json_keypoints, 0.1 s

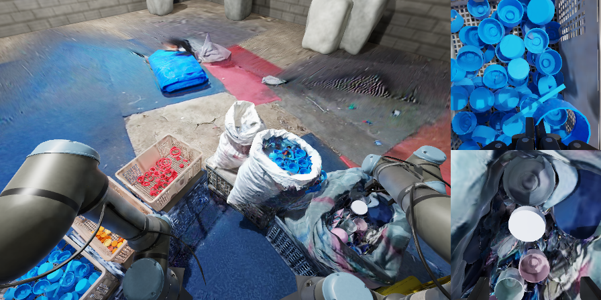R 378 -615 800, 0 0 -100, -43 -90 0, 87. L 55 804 744, 0 0 -100, 85 -52 0, 4. Camera -91 61 1606, 67 3 -74, 5 -100 1
{"right": {"points": [378.3, -615.8, 920.4, 400.9, -567.0, 800.5, 354.7, -664.0, 800.4]}, "left": {"points": [54.6, 803.6, 864.3, 65.0, 797.2, 744.3, 44.1, 810.0, 744.3]}}

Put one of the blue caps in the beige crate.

{"right": {"points": [378.3, -615.8, 920.4, 400.9, -566.9, 800.5, 354.7, -664.1, 800.4]}, "left": {"points": [31.4, 829.7, 792.8, 40.0, 824.8, 672.8, 22.6, 834.6, 672.8]}}
